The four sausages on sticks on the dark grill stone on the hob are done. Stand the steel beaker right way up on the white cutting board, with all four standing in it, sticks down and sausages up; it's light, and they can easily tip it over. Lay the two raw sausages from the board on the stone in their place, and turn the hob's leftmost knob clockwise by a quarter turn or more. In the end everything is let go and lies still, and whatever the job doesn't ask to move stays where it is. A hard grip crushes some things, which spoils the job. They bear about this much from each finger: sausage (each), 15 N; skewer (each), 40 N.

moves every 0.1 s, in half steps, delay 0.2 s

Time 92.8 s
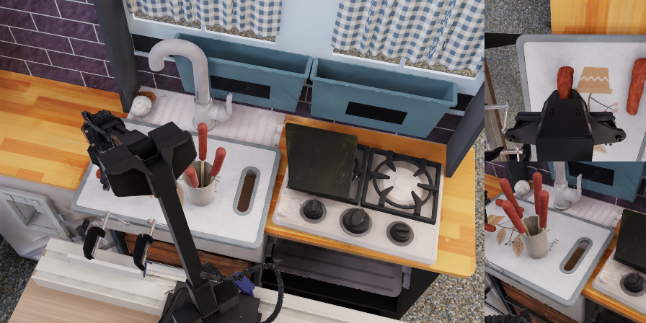C557 R452716379499600496484496401019

R496490505
R497490503
R497492503
R497496501
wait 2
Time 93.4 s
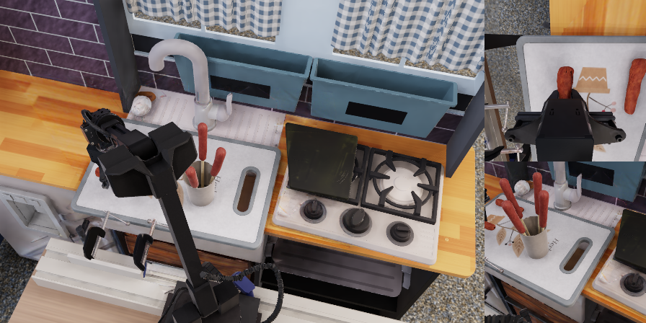C557 R452715380498600497484497401019

hold
R505480504499502502500
R508464507499504502500
R517428518502518501500
R526404523500532500500
R534390531504538501500
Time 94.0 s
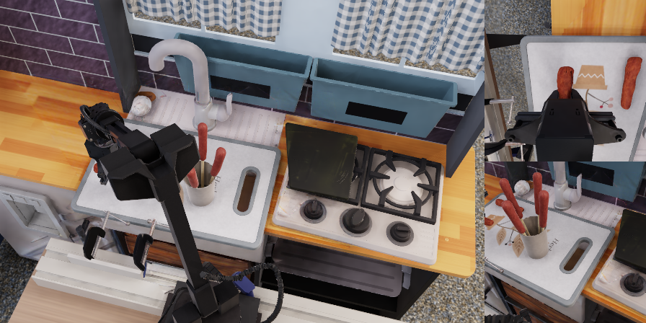C557 R452710380499600496482496402019

R541388536504542501500
R559398533501542503500
R575408534503542503500
R582440527502538501500
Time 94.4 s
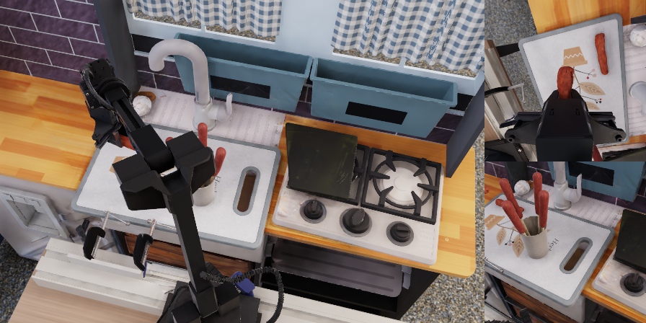C557 R457688383499600497458496409019

R579466522502532501500
R579478516500528500500
R557484513500520500500
R559492512502522501500
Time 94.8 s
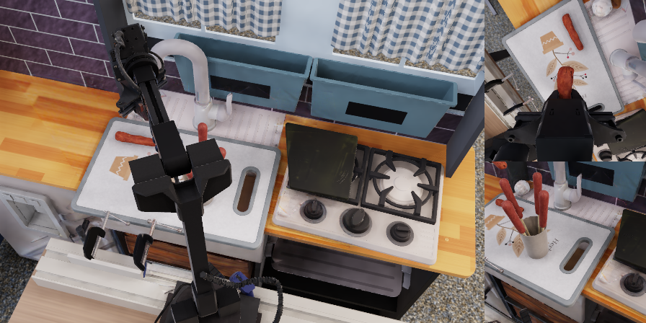C557 R470677387498600498438497421019

R570498509500526500500
R583500509500530500500
R565502507499522502500
R563506505497520501500
